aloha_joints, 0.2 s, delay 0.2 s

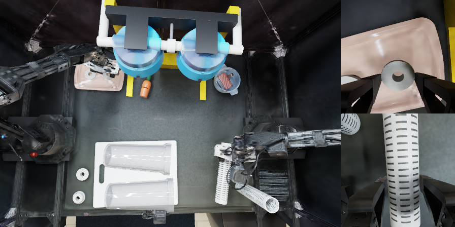R joints 4 -20 59 28 50 -94, -91 -273 70, -36 3 -93, 16 99 -3, 48. L joints 53 16 24 -1 49 -20, 295 243 27, 0 -1 -100, -29 -96 1, 50. Camera -7 0 856, 14 -5 -99, -1 -100 5
[0.919, 0.271, 0.418, -0.017, 0.859, -0.351, 0.82, 0.068, -0.355, 1.030, 0.486, 0.881, -1.643, 0.78]

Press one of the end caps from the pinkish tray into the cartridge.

[0.922, 0.239, 0.403, -0.016, 0.909, -0.351, 0.58, 0.059, -0.420, 0.969, 0.456, 0.979, -1.588, 0.49]
